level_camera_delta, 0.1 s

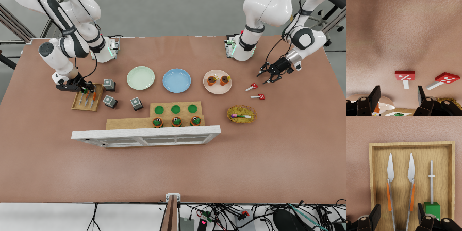R -587 870 483, -1 100 -8, -100 0 9, 62. L 583 886 570, -63 71 -31, 45 1 -89, 64. Camera 935, -2 94 33, 100 2 0

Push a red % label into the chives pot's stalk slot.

R500500500 L505501493498497500501
